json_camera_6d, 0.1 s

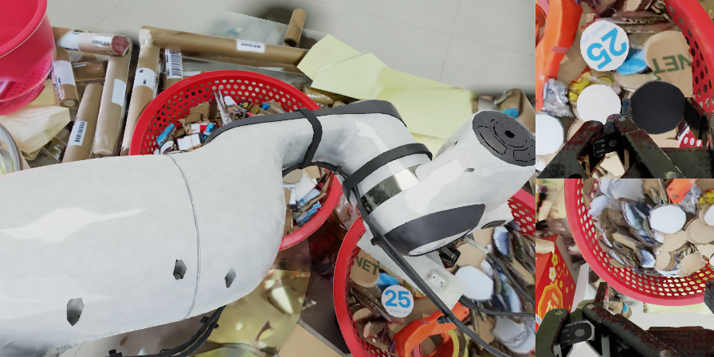R 414 175 438, 17 0 99, -94 -31 16, 88. L 229 128 637, 0 49 87, -78 -54 31, 52. Camera 876, 0 -49 -87
{"right": {"position": [0.414, 0.175, 0.438], "rotation": [-0.304, 0.951, 0.051, -0.938, -0.309, 0.157], "gripper": 0.088}, "left": {"position": [0.229, 0.128, 0.637], "rotation": [-0.623, 0.683, -0.381, -0.782, -0.541, 0.309], "gripper": 0.052}}

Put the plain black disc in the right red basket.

{"right": {"position": [0.414, 0.175, 0.438], "rotation": [-0.304, 0.951, 0.051, -0.938, -0.309, 0.157], "gripper": 0.088}, "left": {"position": [0.231, 0.132, 0.640], "rotation": [-0.629, 0.681, -0.376, -0.778, -0.547, 0.309], "gripper": 0.042}}
